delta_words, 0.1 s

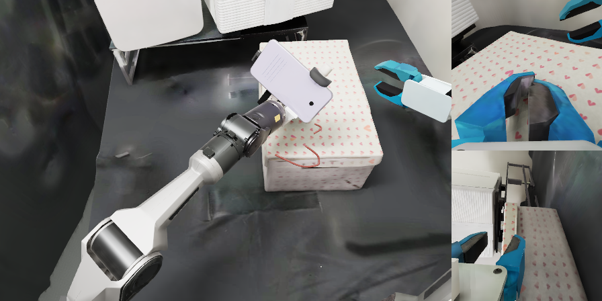R 356 539 561, -48 25 84, 22 96 -15, 44. L 173 526 524, 62 35 70, 66 26 -71, 0. Camera 699, -6 83 55, 100 7 0

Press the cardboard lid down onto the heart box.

R left 2 down 7 near 8 ccw 1 tipright 2 open 1 L right 2 down 20 near 3 tipnear 1 tipleft 1
